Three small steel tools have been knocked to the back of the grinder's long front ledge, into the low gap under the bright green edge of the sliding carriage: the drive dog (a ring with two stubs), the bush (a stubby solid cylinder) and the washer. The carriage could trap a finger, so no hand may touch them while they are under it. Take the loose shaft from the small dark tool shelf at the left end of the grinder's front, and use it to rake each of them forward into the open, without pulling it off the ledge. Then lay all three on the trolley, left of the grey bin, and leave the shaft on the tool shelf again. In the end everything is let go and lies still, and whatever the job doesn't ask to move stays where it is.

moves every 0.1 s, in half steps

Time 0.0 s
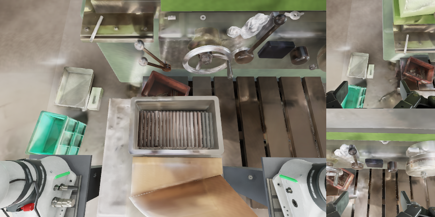C573 R630571321502589546600498499089e616522170 L389569328500587549600502496089e405520177

R471510502500500500460 L514516513498506501460
R443518503500498500460 L526532526496510499460
R418528504501498502460 L538546539494516500460
R404532505502498501464 L549554549494518500465
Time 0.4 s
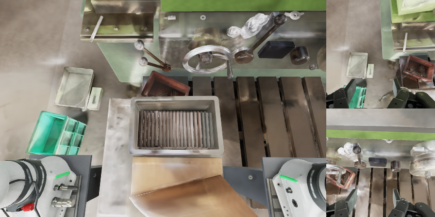C573 R623574321502589545600497501061e617522171 L391573331501588547600502492063e403517180

R402532506503498503475 L554556554491520498474
R402532506503498503485 L554556554491520498484
R405532507503500503495 L552556554491520498493
R405532507 L550552555493520498500
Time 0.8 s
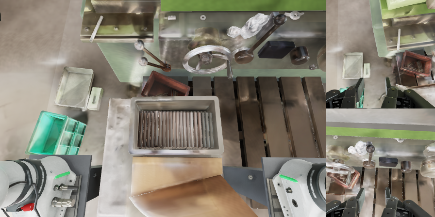C573 R608578321501589546600497503040e620521171 L398582337505590543599502483042e399509189

R405534507503500503500 L551550557493518498500
R405534509 L549548557493516498500
R405534509501498504500 L547548560495514497500
R405534507 L545548560496512499500
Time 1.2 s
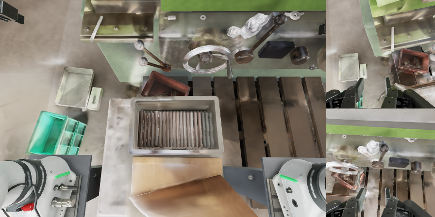C573 R594583322500589546600498504040e621518175 L404591343508591540597502476042e397502201

R403536508 L545550560498510499500
R403536508501498504500 L544552561499508498500
R401534508 L544554561499506498500
R401532508502496506500 L544554561501504498500
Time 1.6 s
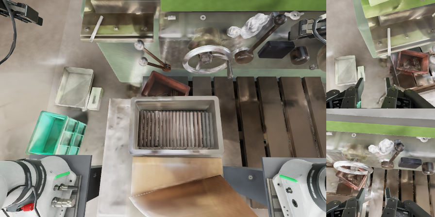C573 R582587323499588547600498505040e621513179 L408598348510591540596501473042e396497212

R401530508502492506500 L542556561503500497500
R399528509502488506500 L541556559
R396528508504484507500 L541558559503496497500
R394526506506480509500 L541560559505494496500
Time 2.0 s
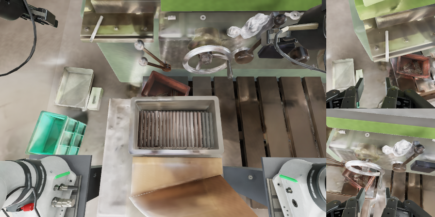C573 R567592323494587549599499513040e620507187 L414608356510590542596502473042e398494227

R393526502508474508500 L542560561505492496500
R394526500511470509500 L543562559505492496500
R396528497511466509500 L544562561505492495500
R399530494513462511500 L544562561505492495500
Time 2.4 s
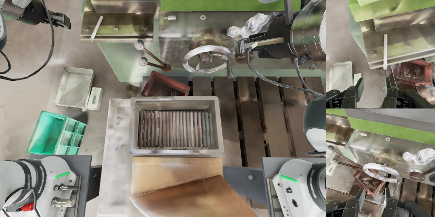C573 R551596323483583553596502528040e620502196 L418617362510589545597501476042e400493242

R403532493515458508500 L542562561505492496500
R405534493515456508500 L540562562505490496500
R407534494515454508500 L542562563507490496500
R408534496515454508500 L542562563507492496500
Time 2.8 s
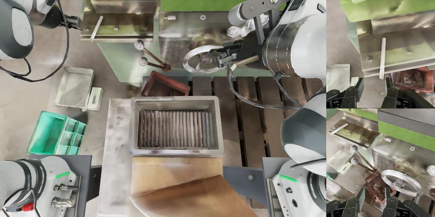C573 R536599322467577554587504549040e618497209 L423626368509588547598501480042e404495256

R415532498514458506500 L541560559507492496500
R423530500514462505500 L538554554505494496500
R435524503511468503500 L532546549505494496500
R453514509509476502500 L521528540504494499500
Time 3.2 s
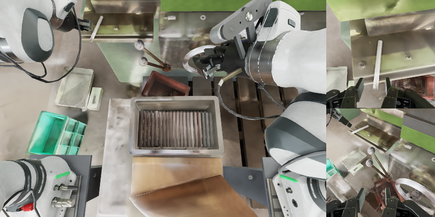C573 R525604320455573551577503563040e615493223 L427635373509587549598501482042e408499268

R459508511509480502500 L515514531504496499500
R463504510509482502500 L510502522
R467502507509484502500 L507494519
R471502506508484500500 L504492515
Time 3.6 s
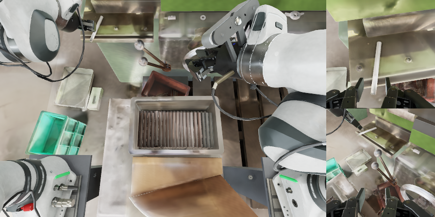C573 R520605320450571550573503569040e612493231 L428636375508586550598501482042e409500271

R472502505508486500500 L504494514
R475500507506486500500 L505496509
R475500507507488502500 L504498505
R477500508507488502500 L503500503
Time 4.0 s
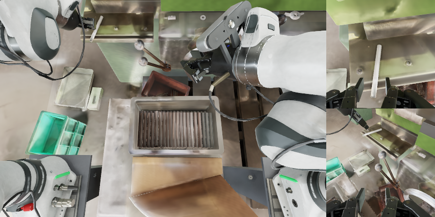C573 R517606320447570548569502573040e610493234 L428636376508586551599501483042e409501271

R481500507504492501500
R487498506504494501500
R491496506504494501500
R493494506504496501500
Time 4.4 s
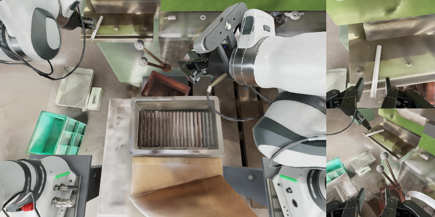C573 R516607320446569548567502574040e608493237 L428636377508586551599500483042e410501272

R495494505
R497492505
R497494505
R499496504
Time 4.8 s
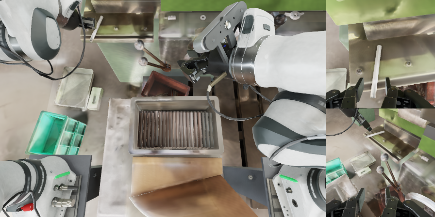C573 R515606320445568548567501574040e608493237 L428636377508586551599500483042e410501272

hold
hold
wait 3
L502520516498504501500
L504536530496508499500
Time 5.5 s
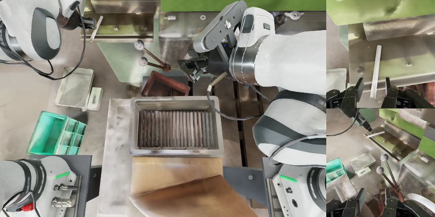C573 R515606321445568548566500575040e608493237 L429636377509586551598500483042e409501273

L506544536494510500500
L502548539494508500500
L504546536494508502500
L508540531496508501500
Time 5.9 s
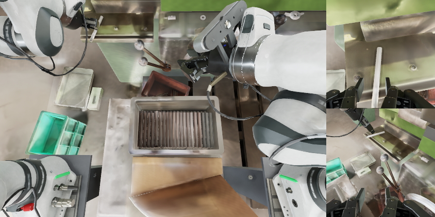C573 R515606321445568548566500575040e608493237 L428642382510587549598500480042e408505280

L511534526496508501500
L509524518496506501500
L505518517498506501500
L504516514
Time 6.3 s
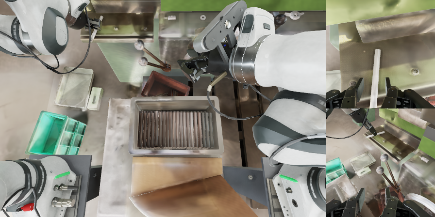C573 R515606321445568548566500575040e608493237 L430646385510587548598500479042e409508284

L504516514
L504518514
L504518515
L503514512
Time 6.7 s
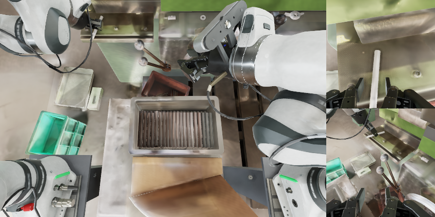C573 R515606321445568548566500575040e608493237 L430647386510587547598500479042e409509286

L503510510
L502506506
L501502504
hold
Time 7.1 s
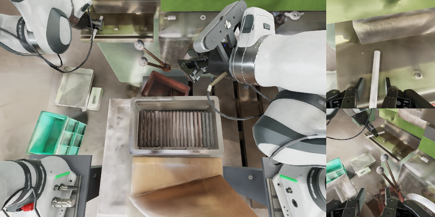C573 R515606321445568548566500575040e608493237 L430649387510588547598500479042e409510287

hold
hold
hold
hold
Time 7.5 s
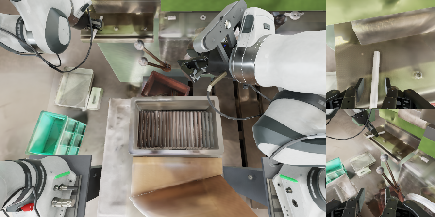C573 R515606321445568548566500575040e608493237 L430648387511587547597500477042e408510287

hold
hold
hold
hold
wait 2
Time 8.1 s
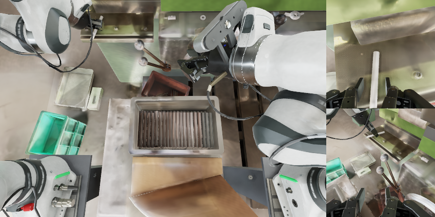C573 R515606321445568548566500575040e608493237 L430649387511587547597500476042e408510287

L500500500500500500460
L500500500500500500460
L500500500500500500461
L500500500500500500471
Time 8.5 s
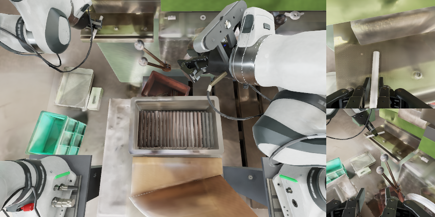C573 R515606321445568548566500575040e608493237 L430649387511587547597500476016e408510287

L500500500500500500480
L500500500500500500488
L500500500500500500488
L500500500500500500488
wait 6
L500462492498498501490
L500422484
L520412466490494501490
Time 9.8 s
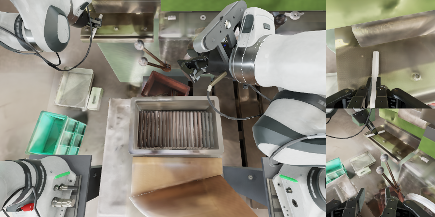C573 R515606321445568548566500575040e608493237 L430646388511587547597501476012e409509285

L537412444480488501490
L558428424473484501490
L575444411470480498490
L577460409468478498490
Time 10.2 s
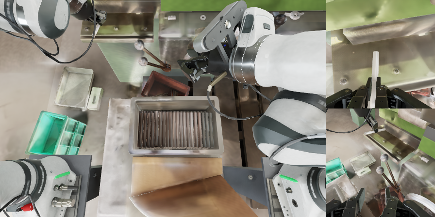C573 R515606321445568548566500575040e608493237 L439637381507592538598500481012e414502274

L569468411467478501490
L562470417468476503490
L562468423469476502490
L563466427469476502490
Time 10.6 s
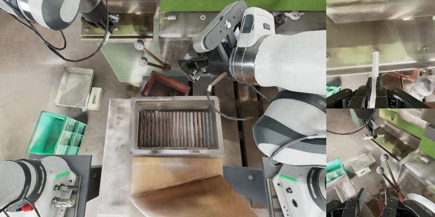C573 R515606321445568548566500575040e608493237 L451635369503597523600499490012e416500268

L565466428469476502490
L568464430471474502490
L574462428473470501490
L578460429477466498490
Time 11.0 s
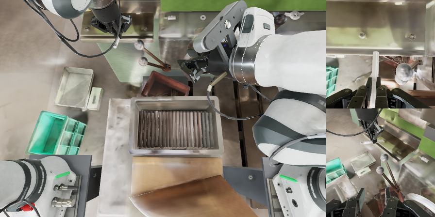C573 R515606321445568548566500575040e608493237 L461632360500599511600500502012e418500265

L580458428478462496490
L580456430480456495490
L579454433482450496490
L580450435484446496490
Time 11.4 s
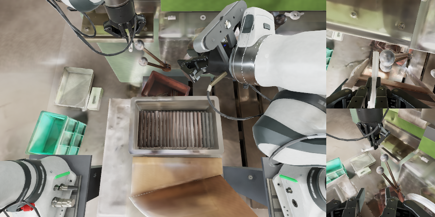C573 R515606321445568548566500575040e608493237 L473628352500600503598499522012e419499264

L580448437486444495490
L578448437488442495490
L576448438488440495490
L576448438490440494490
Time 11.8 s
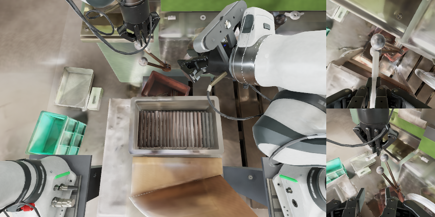C573 R515606321445568548566500575040e608493237 L485623346502600500588499548012e421499261

L576446438491440496490
L578448435491446496490
L575450434489452497490
L554460446491466496490
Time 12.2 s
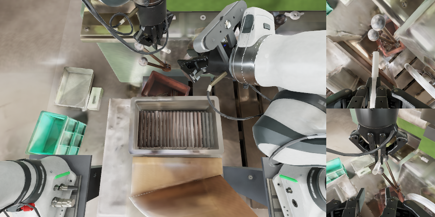C573 R515606321445568548566500575040e608493237 L496618339504600498573498568012e422499259

L545466451491476498490
L537470453494484500490
L534470451494486500490
L528472457494490500490
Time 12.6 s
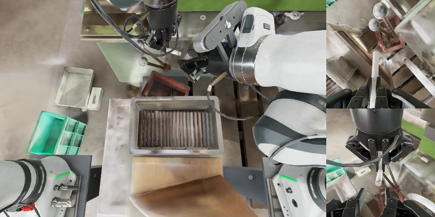C573 R515606321445568548566500575040e608493237 L502616335505600498568499573012e423499259

L522474461494492500490
L517476464496494499490
L515476465496494499490
L515476465496496499490
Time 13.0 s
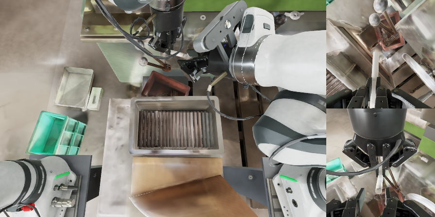C573 R515606321445568548566500575040e608493237 L505616332505600497568499574012e423499258

L515476465496496499490
L516476467496496499490
L514476467496496499490
L511478470496496501490
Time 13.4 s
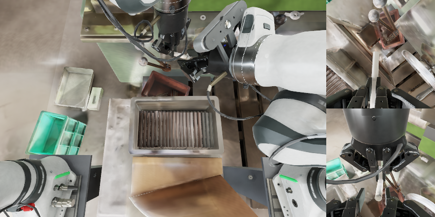C573 R515606321445568548566500575040e608493237 L508615330505600497568498574012e424499258

L505478474494494502490
L500480477494494502490
L499480480496496501490
L499482480
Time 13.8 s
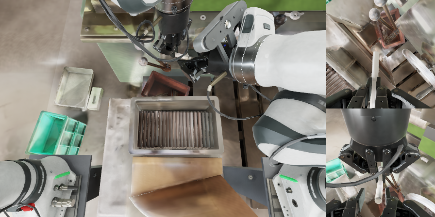C573 R515606321445568548566500575040e608493237 L508614329505600497567499574012e423499257

L499482480
L499484482
L499486488
L498492494
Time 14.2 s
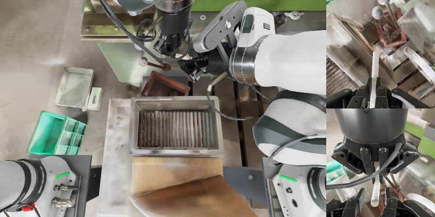C573 R515606321445568548566500575040e608493237 L508612327505600496567500575012e423498256

hold
L498504501
L498506501
L498506501
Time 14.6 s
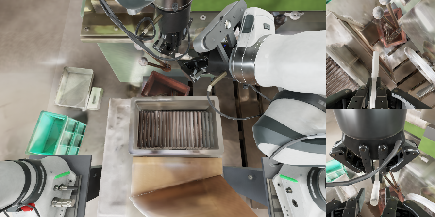C573 R515606321445568548566500575040e608493237 L508612327505600496566500575012e422498256

L500506500
L499506498
L500504500
L500504500
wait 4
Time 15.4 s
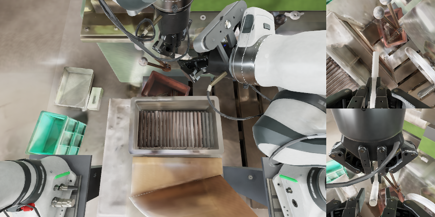C573 R515606321445568548566500575040e608493237 L508612327504600495566500575012e422498256

R499500498500500500461
R499500498500500500461
R499500498500500500464
R499500498500500500474
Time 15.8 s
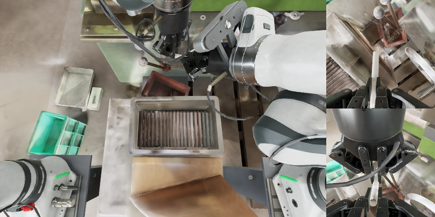C573 R515606321445568548566500575015e608493237 L508612327505600496566500575012e422498256

R499500498500500500485
R499500498500500500488
R499500498500500500488
R499500498500500500488
L501502502500500500528
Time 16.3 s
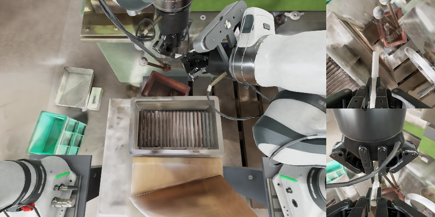C573 R515606321445568548566500575013e608493237 L508612327505600496566500575012e422498256

L501502502500500500528
L501502502500500500528
L501502502500500500519
L501502502500500500510
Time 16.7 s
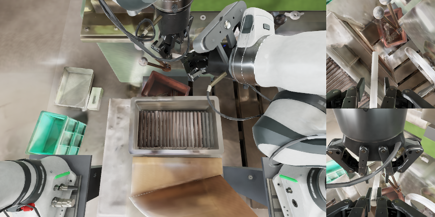C573 R515606320445568548566500575013e608493237 L508612327505600496566500575039e422498256

hold
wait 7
L489472507
L479444514502504499500
L477440515
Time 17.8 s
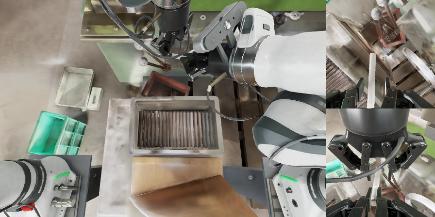C573 R515606320445568548566501575013e608493237 L508610329506600497567499575040e422498256

L450444514505514503500
L427458512507522504500
R504510524499504498490 L406474513512530507500
R509522547499510498490 L391486509515536508500
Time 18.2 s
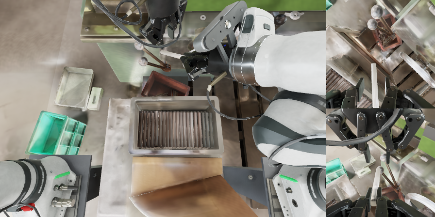C573 R516606321446569549568501574013e608493238 L501605334505600500574496567040e417496254

R511532570499512496490 L386492508517538508500
R506540583499512496490 L390492507518538505500
R499542589501514496490 L392494507519538503500
R499542594501516498490 L394494506519540503500
